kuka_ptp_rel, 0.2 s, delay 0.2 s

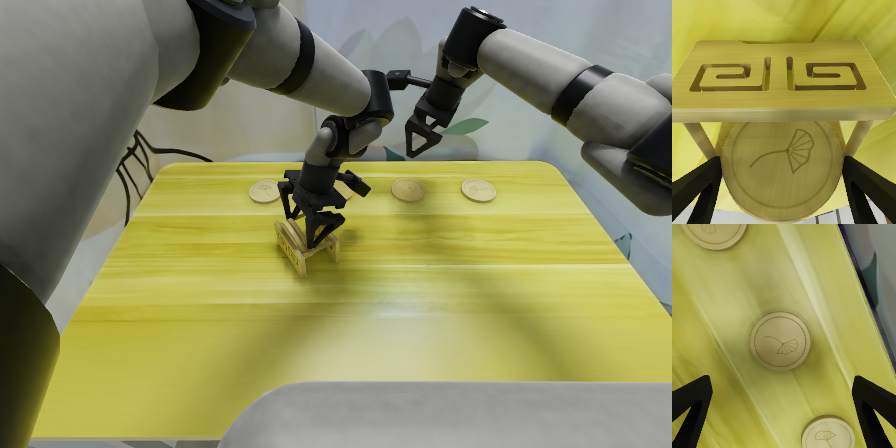R joints -59 17 -40 -71 -14 57 -77, 647 -101 135, 13 23 -96, 90 -43 2, 89. L joints -93 3 -107 -62 65 70 -43, 463 124 71, -20 30 -93, -84 -54 1, 76. Torso joints 520. Base. Camera 63 60 499, 69 1 -72, 1 -100 0

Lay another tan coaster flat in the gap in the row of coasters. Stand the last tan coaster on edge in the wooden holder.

R: PTP_REL {A1 0.07, A2 0.00, A3 0.00, A4 0.00, A5 0.01, A6 0.04, A7 0.00}
R: GRIP(90.0)
L: PTP_REL {A1 -0.46, A2 -0.22, A3 -0.11, A4 0.13, A5 0.00, A6 0.00, A7 -0.24}
L: GRIP(89.9)
